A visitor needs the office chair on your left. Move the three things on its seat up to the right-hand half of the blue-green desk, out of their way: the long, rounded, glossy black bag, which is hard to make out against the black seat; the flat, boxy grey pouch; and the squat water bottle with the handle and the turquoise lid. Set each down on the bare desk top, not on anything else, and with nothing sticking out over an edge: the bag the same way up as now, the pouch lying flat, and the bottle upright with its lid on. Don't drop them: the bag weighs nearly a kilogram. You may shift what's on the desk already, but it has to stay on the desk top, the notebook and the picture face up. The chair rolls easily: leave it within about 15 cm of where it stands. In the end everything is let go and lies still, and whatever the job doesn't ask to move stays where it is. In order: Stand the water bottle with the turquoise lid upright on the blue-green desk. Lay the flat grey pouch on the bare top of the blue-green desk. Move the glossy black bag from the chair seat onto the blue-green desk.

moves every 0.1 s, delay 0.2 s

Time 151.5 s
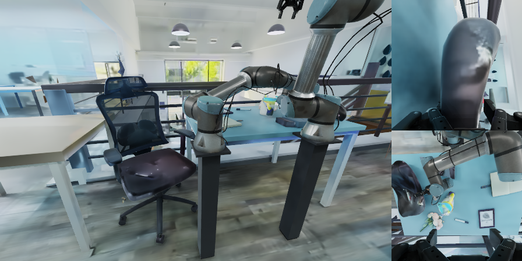C520 R640423536497596529402503481087 L725564578583523550522403507068

L499506500
L499506500
L499506500
L499506500
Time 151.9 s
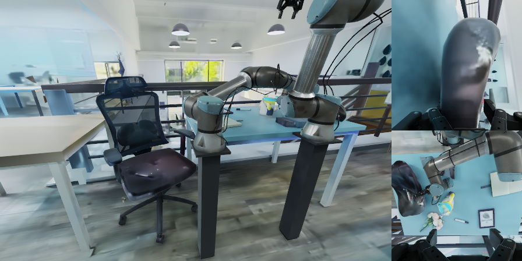C520 R640423536497596529402503481087 L725565578583523550522403507068

L499505500
L500504500
L500503500
L499503500
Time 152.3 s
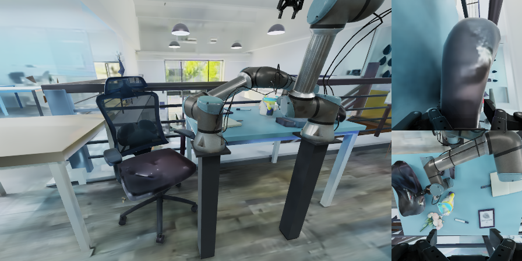C520 R640423536497596529402503481087 L725566578583523550522403507068

L499502500
L499502500
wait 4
L500501499499501500521
L500501499499501500521
L500501499499501500521
L500501500500500500521
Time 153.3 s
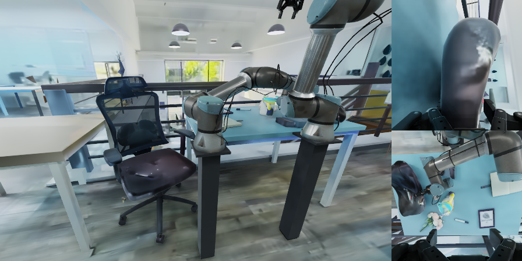C520 R640423536497596529402503481087 L725566578584523550522403507068

L500500500500500500519
L501497501
L501497501
L501497501
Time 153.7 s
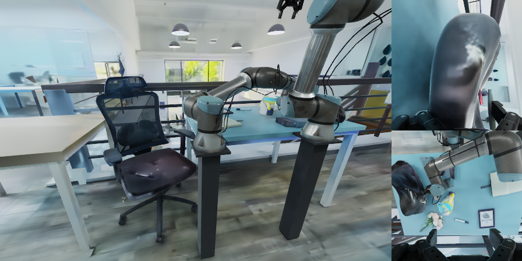C520 R640423536497596529402503481087 L725567577584524549523403508088

L501497501
L500498501
hold
hold
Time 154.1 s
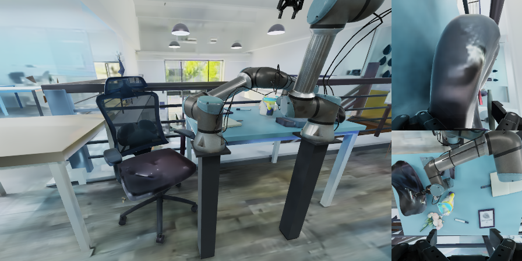C520 R640423536497596529402503481087 L725566578584523550523403508088

hold
L495504497498500504500
L491507494496500507500
L487510492494500510500
L484511490493500511500
L484510490493500512500
L487508492494500510500
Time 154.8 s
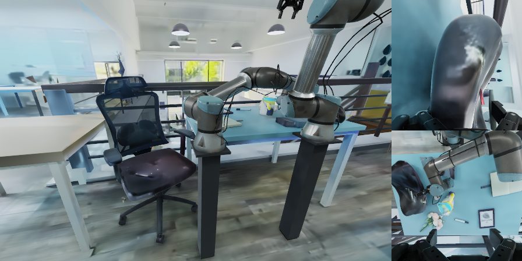C520 R640423536497596529402503481087 L723568577582529549527404510088

L487505492495500509500
L487506492495500509500
L487508491494500509500
L487508491494500509500
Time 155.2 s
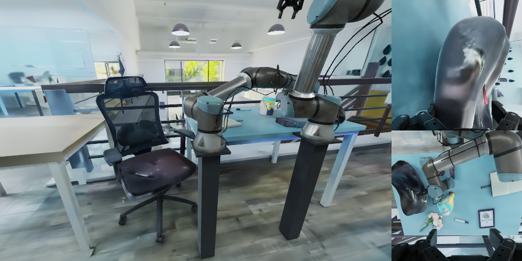C520 R640423536497596529402503481087 L720570575580538547535408515088

L489507492495500507500
L490504493497500505500
L491502493498500503500
L492499494
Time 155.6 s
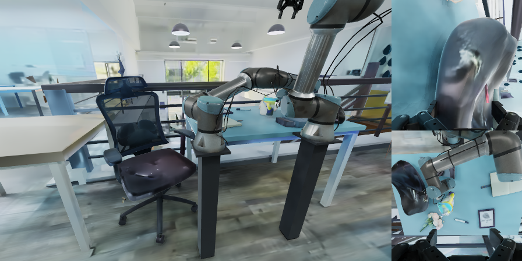C520 R640423536497596529402503481087 L717571573576546545542411519088

L492496494
L493496494
L490494493
L488491492
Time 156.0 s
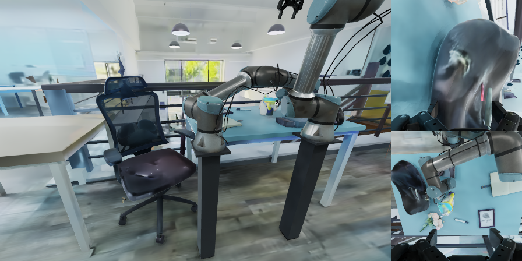C520 R640423536497596529402503481087 L715572572576547545543412520088

L486489491
L488490492
L492493494
L495496496
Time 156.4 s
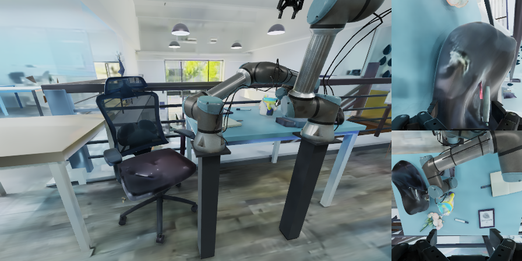C520 R640423536497596529402503481087 L712570570576547545543412520088

L497498497
L499499498
hold
hold
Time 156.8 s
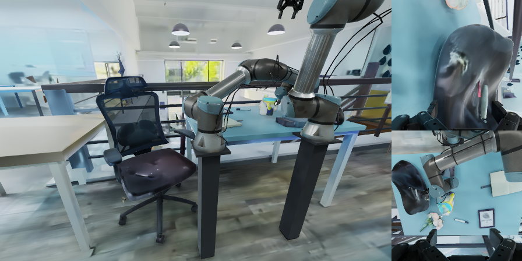C520 R640423536497596529402503481087 L711569569576547545543412520088

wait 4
L497496500
L490485498
L478468494
L462450489
L445434483
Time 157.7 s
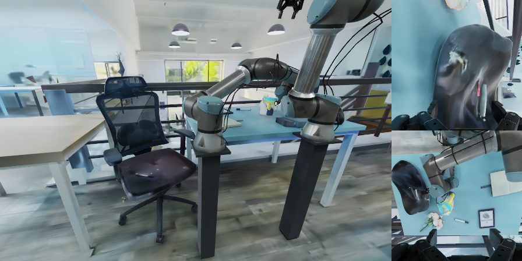C520 R640423536497596529402503481087 L710567569576548545543412520088

L428423475
L413419468
L401420461
L421440468
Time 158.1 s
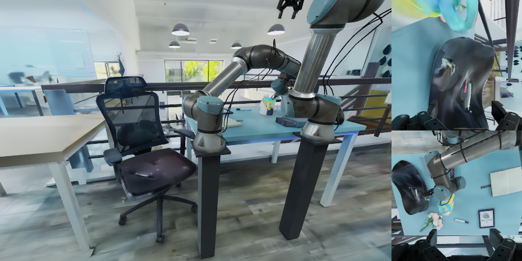C520 R640423536497596529402503481087 L698553565576548545543412520088

L417447465
L416455463
L415460461
L421467463
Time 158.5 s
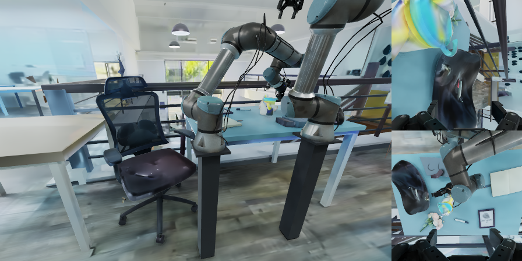C520 R640423536497596529402503481087 L678536556576548545543412520088

L437477470
L457486479
L475493488
L487497494
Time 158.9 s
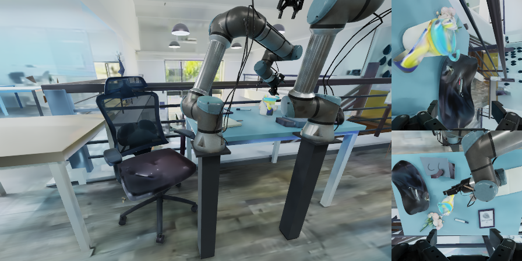C520 R640423536497596529402503481087 L659527547576547545543412520088

L494499497
L497500499
hold
hold
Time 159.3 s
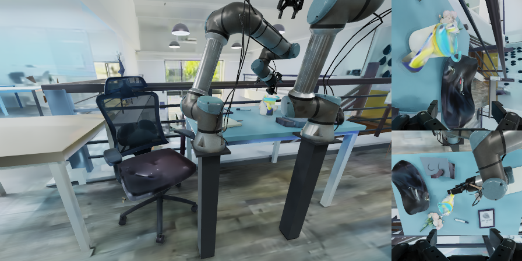C520 R640423536497596529402503481087 L655526545576547545543412520088

hold
hold
hold
hold
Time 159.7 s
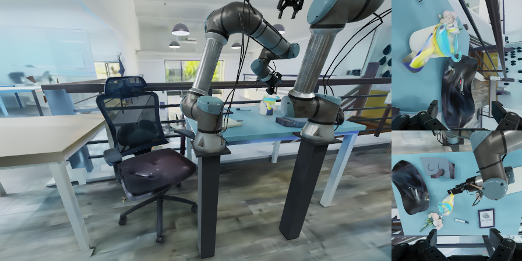C520 R640423536497596529402503481087 L654526545576547545543412520088

hold
hold
hold
hold
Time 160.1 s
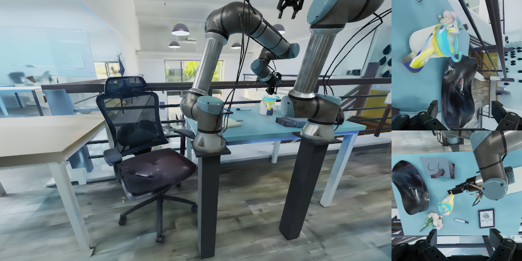C520 R640423536497596529402503481087 L654526545576547545543412520088

hold
hold
hold
hold
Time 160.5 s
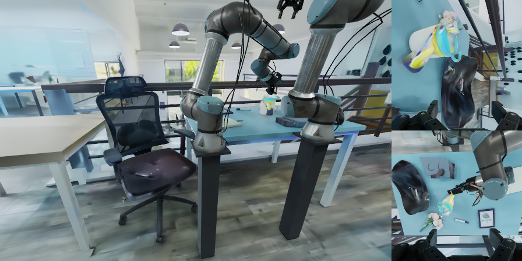C520 R640423536497596529402503481087 L654526545576547545543412520088

hold
hold
hold
hold
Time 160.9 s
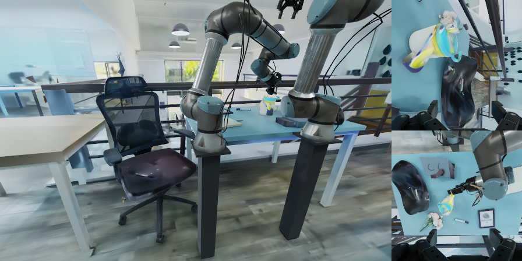C520 R640423536497596529402503481087 L654526545576547545543412520088

done
